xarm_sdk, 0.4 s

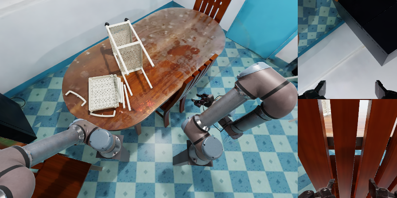R 455 -326 -40, 59 63 -50, 73 -68 -1, 64. L -45 706 831, 63 63 -45, -38 76 53, 88. Camera -146 44 1021, 46 2 -89, 7 -100 2
right.set_servo_cartesian([455.0, -325.6, -40.3, -179.2, -59.7, 46.4])
right.set_gripper_position(621)
left.set_servo_cartesian([-44.9, 705.8, 830.8, 130.3, 45.7, 166.7])
left.set_gripper_position(850)

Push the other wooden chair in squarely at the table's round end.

right.set_servo_cartesian([455.1, -325.5, -40.3, -179.2, -59.7, 46.4])
right.set_gripper_position(613)
left.set_servo_cartesian([-104.1, 747.0, 824.9, 124.4, 46.7, 164.5])
